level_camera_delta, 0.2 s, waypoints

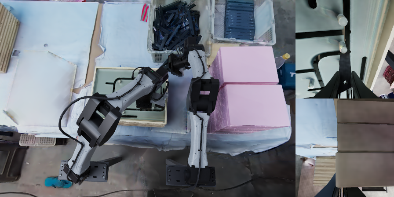R 70 844 416, -76 64 3, -3 1 -100, 6. L -35 804 208, -19 97 -12, -6 -14 -99, 17. Camera 1006, -1 96 28, 100 1 0

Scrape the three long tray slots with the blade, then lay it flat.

R500500500500500500494 L490447495509490494483
